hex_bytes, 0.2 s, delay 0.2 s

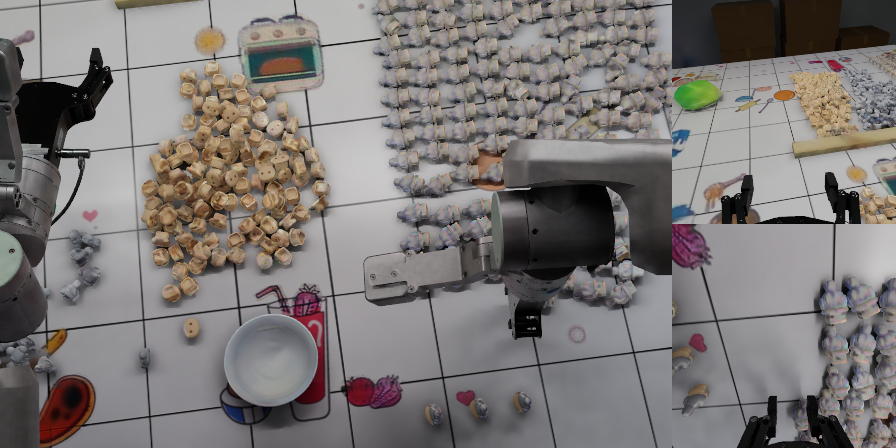R 185 839 191, 10 100 0, -4 1 100, 29. L -274 725 405, -2 29 96, 100 4 1, 70. Camera 874, 0 95 31, 100 0 0

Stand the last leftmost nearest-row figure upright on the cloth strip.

8027FE7FE8008008009A6800800800800800800000
